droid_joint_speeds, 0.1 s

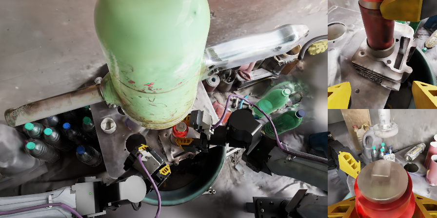R joints 46 87 33 37 -33 -6, 214 -9 158, 16 96 -25, 98 -18 -6, 46. L joints -79 70 27 6 -30 -20, 141 56 115, 62 -59 -52, -70 -72 -1, 64. Camera 28 34 824, 36 0 -93, 1 -100 0

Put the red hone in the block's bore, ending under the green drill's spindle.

[0.01, 0.00, -0.01, 0.02, 0.01, 0.01, 0.73, 0.00, 0.00, 0.00, 0.00, 0.00, 0.00, 0.30]
